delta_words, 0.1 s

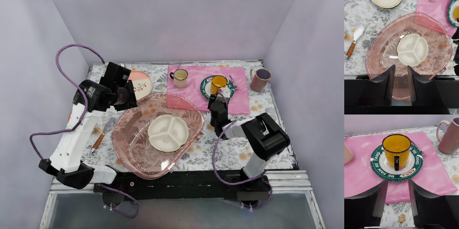R 222 854 593, 22 16 96, 98 -2 -22, 42. L -175 634 423, 8 80 59, 97 -19 14, 26. Camera 952, -2 86 51, 100 3 0

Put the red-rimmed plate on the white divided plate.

R left 1 up 4 away 1 tipaway 1 open 1 L tipaway 0 close 1
